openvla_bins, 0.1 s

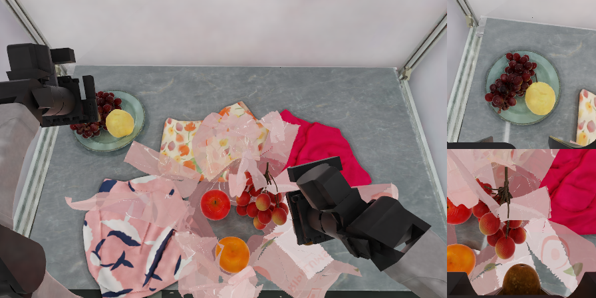R 174 168 630, -15 7 99, 96 -22 16, 41. L -339 -69 715, -8 -14 99, 99 -12 6, 73. Camera 801, 0 -43 -90

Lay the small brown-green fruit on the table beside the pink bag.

140 134 137 128 130 126 0 128 128 128 128 128 128 255
